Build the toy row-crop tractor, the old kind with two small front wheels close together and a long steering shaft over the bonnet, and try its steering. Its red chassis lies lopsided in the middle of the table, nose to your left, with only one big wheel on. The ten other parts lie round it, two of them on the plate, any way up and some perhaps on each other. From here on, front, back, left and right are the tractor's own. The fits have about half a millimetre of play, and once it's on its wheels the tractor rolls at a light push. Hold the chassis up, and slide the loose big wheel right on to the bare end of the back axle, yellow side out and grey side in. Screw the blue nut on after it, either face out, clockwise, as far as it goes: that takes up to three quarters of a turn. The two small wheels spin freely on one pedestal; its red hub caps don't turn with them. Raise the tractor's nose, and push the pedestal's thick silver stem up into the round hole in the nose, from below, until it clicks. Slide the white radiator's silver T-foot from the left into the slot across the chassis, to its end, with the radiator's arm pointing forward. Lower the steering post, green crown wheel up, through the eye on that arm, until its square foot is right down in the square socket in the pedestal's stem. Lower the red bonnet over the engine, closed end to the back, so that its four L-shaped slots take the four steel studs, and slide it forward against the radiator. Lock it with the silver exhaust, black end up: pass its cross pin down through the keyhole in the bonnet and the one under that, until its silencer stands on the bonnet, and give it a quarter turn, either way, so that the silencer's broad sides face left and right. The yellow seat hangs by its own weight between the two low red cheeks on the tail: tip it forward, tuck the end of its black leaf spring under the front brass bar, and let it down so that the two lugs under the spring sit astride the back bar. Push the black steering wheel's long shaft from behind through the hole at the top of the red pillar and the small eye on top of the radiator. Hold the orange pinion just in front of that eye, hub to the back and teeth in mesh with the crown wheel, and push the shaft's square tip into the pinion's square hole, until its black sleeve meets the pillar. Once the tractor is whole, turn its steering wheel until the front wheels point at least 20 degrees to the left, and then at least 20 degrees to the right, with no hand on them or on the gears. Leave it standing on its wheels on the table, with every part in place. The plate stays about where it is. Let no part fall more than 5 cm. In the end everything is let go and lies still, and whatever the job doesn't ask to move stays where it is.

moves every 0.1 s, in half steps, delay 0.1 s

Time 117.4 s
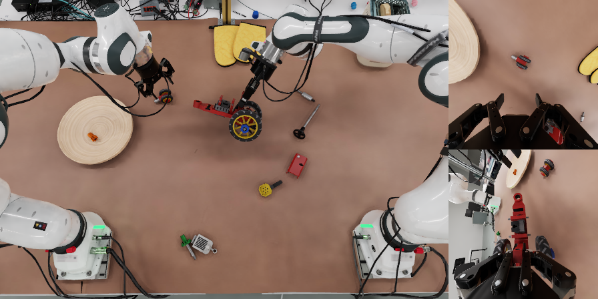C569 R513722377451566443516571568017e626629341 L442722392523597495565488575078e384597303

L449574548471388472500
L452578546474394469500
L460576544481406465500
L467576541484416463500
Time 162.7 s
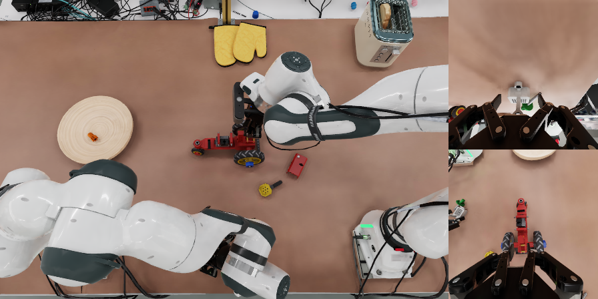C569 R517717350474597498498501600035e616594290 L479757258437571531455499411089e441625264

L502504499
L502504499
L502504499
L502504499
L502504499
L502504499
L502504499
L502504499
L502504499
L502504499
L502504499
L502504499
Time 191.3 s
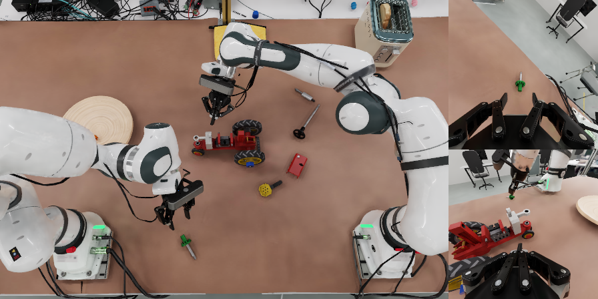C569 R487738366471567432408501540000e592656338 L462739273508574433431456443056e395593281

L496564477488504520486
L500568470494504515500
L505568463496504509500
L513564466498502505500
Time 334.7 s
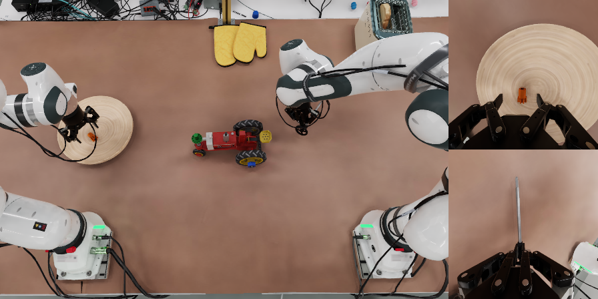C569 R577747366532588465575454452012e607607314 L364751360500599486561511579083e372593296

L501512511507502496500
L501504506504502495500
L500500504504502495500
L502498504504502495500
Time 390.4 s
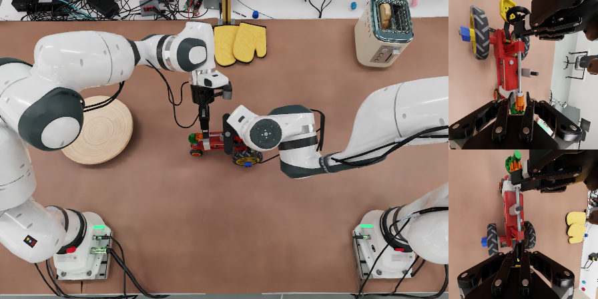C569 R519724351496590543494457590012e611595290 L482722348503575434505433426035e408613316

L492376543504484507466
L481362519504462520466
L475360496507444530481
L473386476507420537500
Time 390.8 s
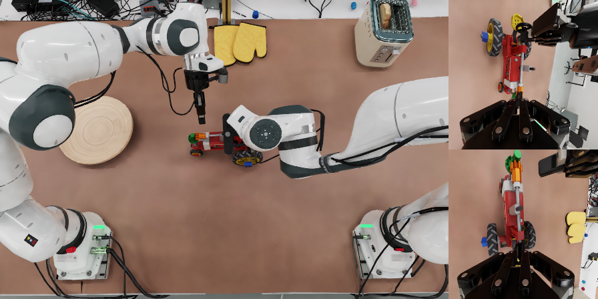C569 R519724351496590543494457590012e611595290 L479710355506577436517436425002e404610314

L471416463508406539500
R496500500 L470450462505396538500
R496500500 L473474463504390537500
R496500500 L474490464499386532500
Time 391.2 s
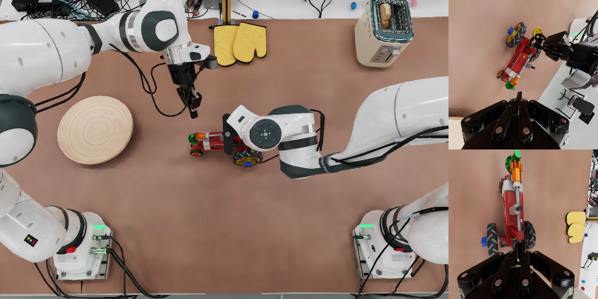C569 R519724351496590543494457590012e611595290 L474700353518582445561447441000e395599302

R496500500 L476496465495386528500
R496500500 L477502467490386524500
R496500500 L479506470485384519500
R496500500 L481512474481384515500
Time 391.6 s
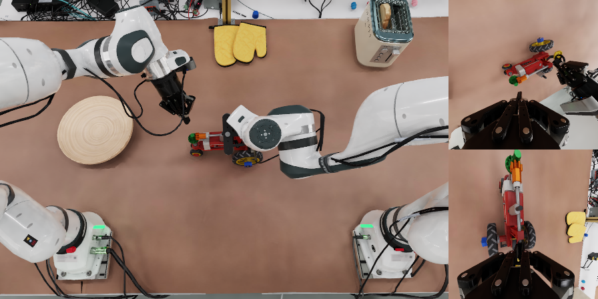C569 R519724351496590543494457590012e611595290 L469703350534585459590459489000e386592289

L482516476478386510500
L483522477472388504500
L484524479469388501500
L487530484463392495500
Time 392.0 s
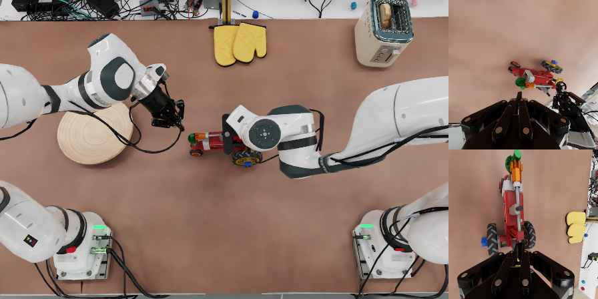C569 R519724351496590543494457590012e611595290 L464711347549583474582466547000e380590280

L492534489461394492500
L496542493459402488500
L500548496458410486500
L506560499459420484500
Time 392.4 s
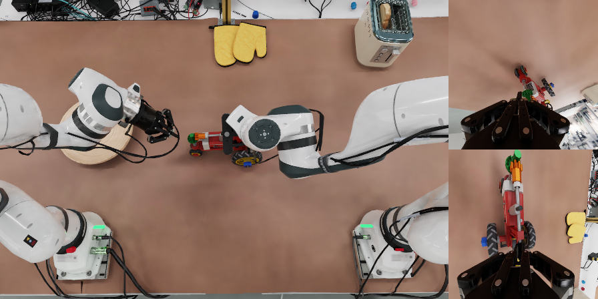C569 R519724351496590543494457590012e611595290 L457722345562578490542478588000e378589277

L512576505458428482500
L525588512465444482500
L538596520473458483500
L557576528482474485500
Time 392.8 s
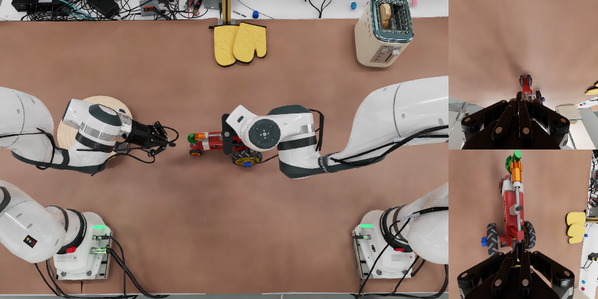C569 R519724351496590543494457590012e611595290 L453734342569572501504494600000e381590282

L574554535490484482500
L578524542496492484500
L575504541500496487500
L568490536500498488500
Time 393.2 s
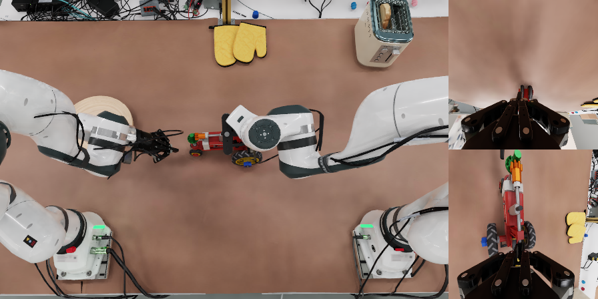C569 R519724351496590543494457590012e611595290 L454745342571571504494501600000e389594293

L562482530502500487500
L558480527502500487500
L555482525503502489500
L555482525503502489500
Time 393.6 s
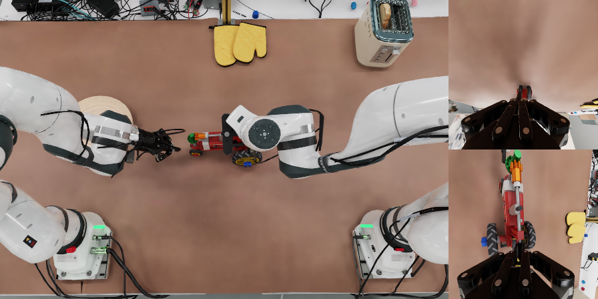C569 R519724351496590543494457590012e611595290 L455746343571570504493501600000e390595295

L555482525502502487500
L548486522501500490500
L532494517
L515502507
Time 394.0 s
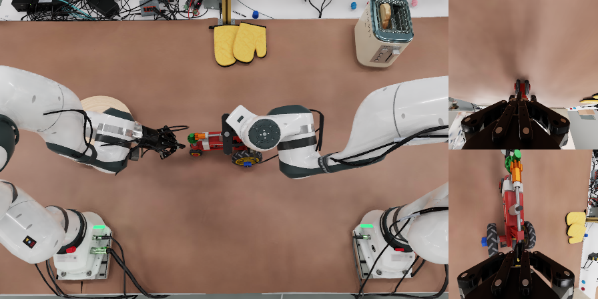C569 R519724351496590543494457590012e611595290 L461743345574567505493500600000e391595295

L505502502
hold
hold
L497496499
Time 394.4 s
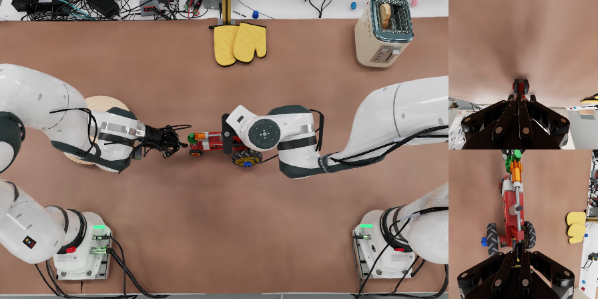C569 R519724351496590543494457590012e611595290 L463744346574567505494500600000e392596297

L497496499
L497496499
L497496499
L497496499
L497496499
L497496499
L497496499
L497496499
L497496499
L497496499
L497496499
L504494498
L511494499501502502500
L514494497
L516494500
L517494502
L516496505
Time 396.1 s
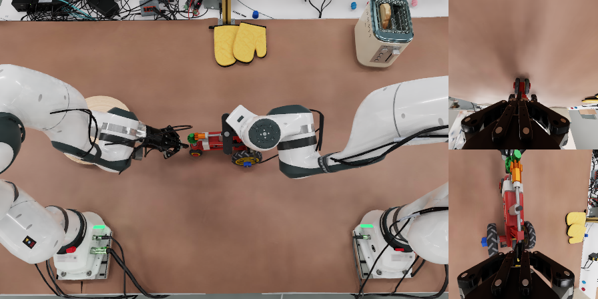C569 R519724351496590543494457590012e611595290 L464744345574567504494500600000e392596296

L517496507
L519498506
L516500505
L516502505
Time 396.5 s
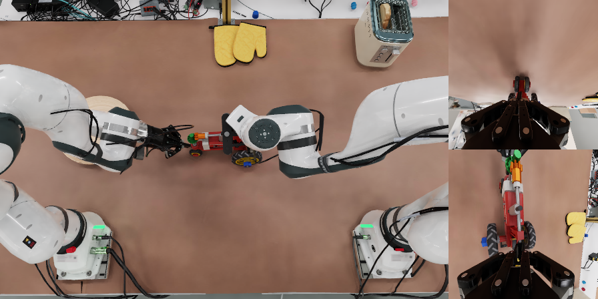C569 R519724351496590543494457590012e611595290 L465743346575566504495500600000e393596296

L514504504
L512504505
L512504505
L512502505
L512502505
L512502505
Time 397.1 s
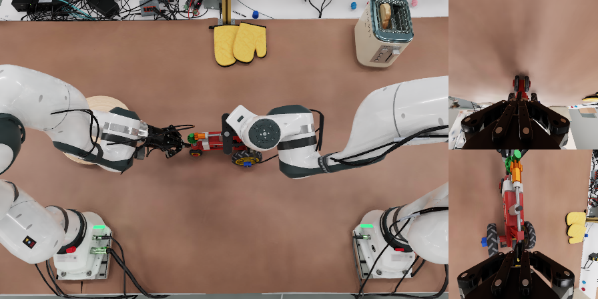C569 R519724351496590543494457590012e611595290 L466743346575566504495500600000e393596296

L513502502
L512502500
L512502500
L510502501
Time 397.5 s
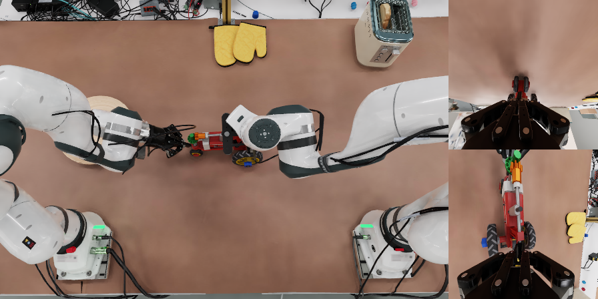C569 R519724351496590543494457590012e611595290 L466743346574568505495499600000e393596296

L507502501
L505502502
L505502502
L505502502
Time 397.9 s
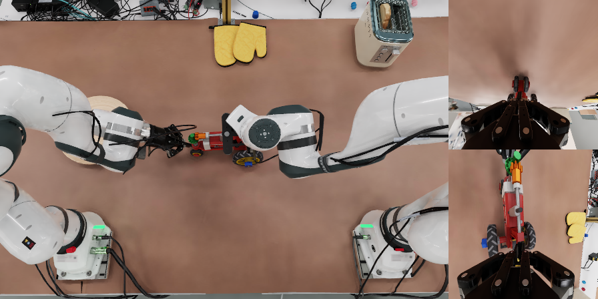C569 R519724351496590543494457590012e611595290 L466743346573568505494499600000e393596296

L505502502
L505502502
hold
hold
hold
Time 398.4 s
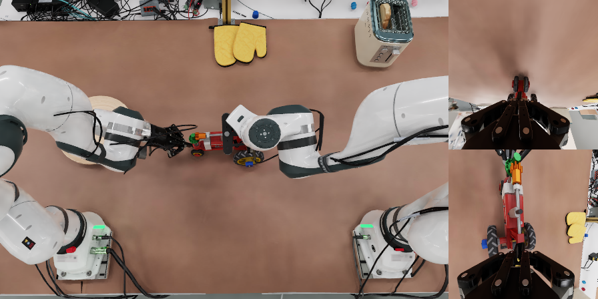C569 R519724351496590543494457590012e611595290 L467743346573568504494500600000e394596296

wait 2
R501502497
R500502496504500500490
R500502496509500500490
R499502494516500500490
R499502494523500501490
R499502494528500501490
R497502495528500501490
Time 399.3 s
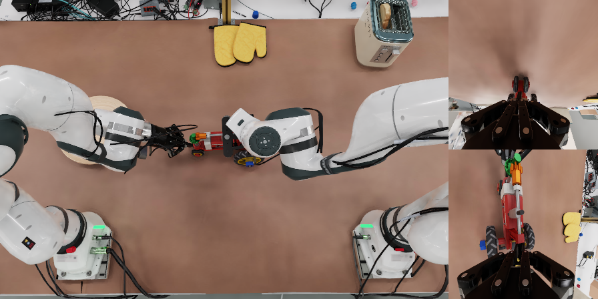C569 R519724351496587549494451587012e611595290 L467743346574567504494500600000e394596296

R497502495528500501490
R496502497526500502490 L496500500
R496502497523500501490 L496500500
R496500500519500501490 L494500501
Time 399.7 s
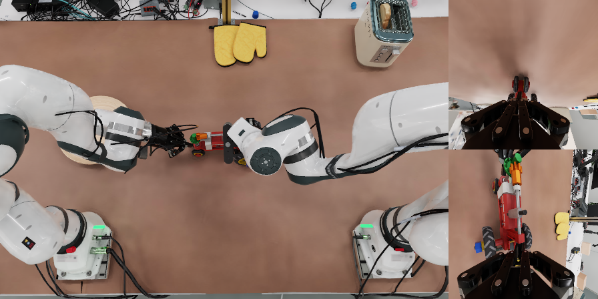C569 R519724351496581559495441580012e610595289 L468743346574567504495500600000e394596297

R494500501515500503490 L493500499
R494500501513500502490 L493500499
R496500500510500501490 L493500499
R496500500507500501490 L493500499
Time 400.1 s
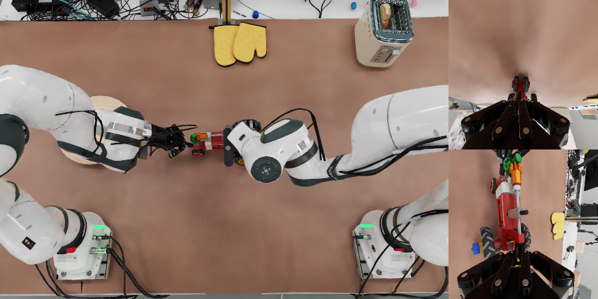C569 R519724351495578563495437577012e609595288 L468743346574567504495500600000e394596297

R496500500507500501490 L493500499
R496500500507500501490 L493500499
R496500500 L495500498
L495500498
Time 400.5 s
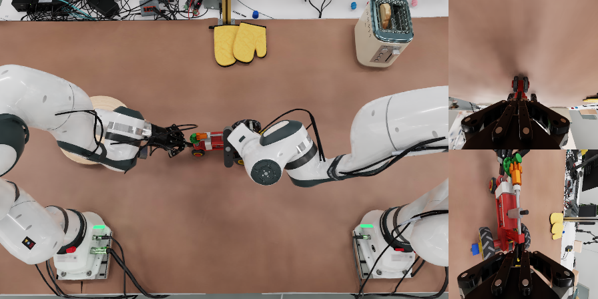C569 R519724351495576565495435576012e609596288 L468743346574567504494500600000e394596297

L495500498
L496500497
L496500497
L496500497
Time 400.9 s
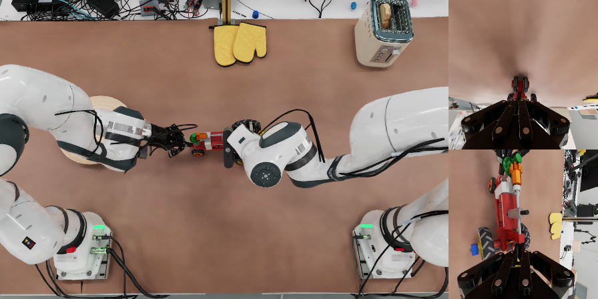C569 R519724351495575566495434575012e609596288 L467743346574567504494500600000e394596297

L496500497
L496500497
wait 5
R500500500500500500515
R500500500500500500515
R500500500500500500515
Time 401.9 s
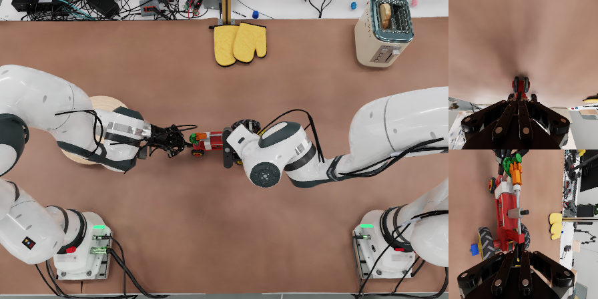C569 R519724351495575566495434575016e608596288 L467743346574567504494500600000e394596297

R501500502500500500506
R501496502
R501494502
R501494502
